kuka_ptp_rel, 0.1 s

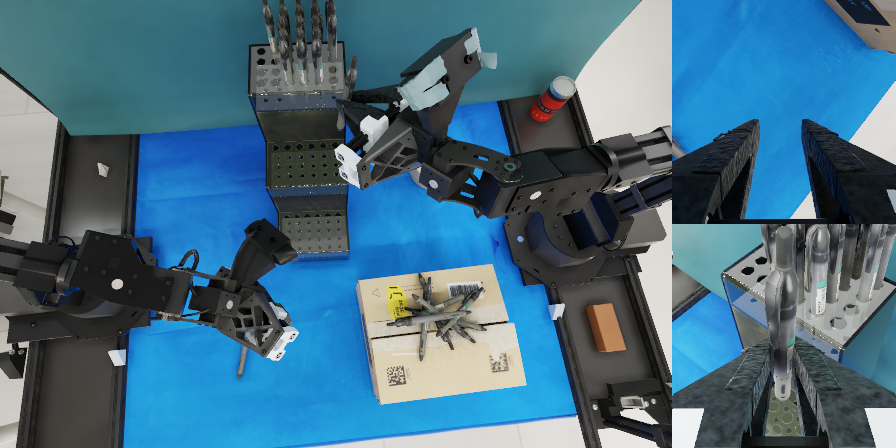R joints 7 -9 6 -72 60 82, 120 -25 396, 74 61 -28, 62 -78 -7, 8. L joints -17 -11 28 -1 45 -60, -112 100 188, -14 -43 -89, -69 -60 40, 22. Camera -146 18 779, 29 -3 -96, -11 -99 0

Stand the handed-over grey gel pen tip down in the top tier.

R: PTP_REL {A1 -1.78, A2 -0.70, A3 -0.40, A4 2.15, A5 -1.21, A6 -3.51}
R: GRIP(0.0)
L: PTP_REL {A1 -1.10, A2 0.81, A3 0.74, A4 0.05, A5 0.60, A6 -4.32}
L: GRIP(23.2)
